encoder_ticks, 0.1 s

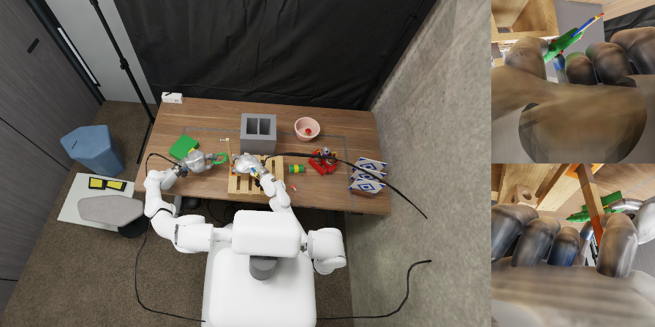R joints -63 -8 -30 -118 -57 -10 28, 459 142 167, -1 73 -68, -100 2 3, 11, tips -44 -159 215, -46 -192 218, -19 -163 136, 2 -167 131, 22 -172 125. L joints 32 44 24 -40 76 -70 57, 503 250 118, 23 -71 -67, 80 -25 54, 10, tips -37 152 211, -41 189 216, -11 152 137, 10 155 132, 31 158 127. Camera -179 42 1379, 48 2 -88, 6 -100 1
1331,1959,1704,709,1403,1930,2366,11,-44,-159,215,-46,-192,218,-19,-163,136,2,-167,131,22,-172,125,2417,2544,2321,1588,2911,1248,2699,10,-37,152,211,-41,189,216,-11,152,137,10,155,132,31,158,127

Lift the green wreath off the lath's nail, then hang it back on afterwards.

1327,1954,1705,728,1404,1934,2357,0,-44,-158,215,-46,-192,218,-19,-163,136,2,-167,131,22,-172,125,2417,2544,2321,1588,2911,1248,2699,0,-37,152,211,-41,188,216,-11,152,137,10,155,132,31,158,127
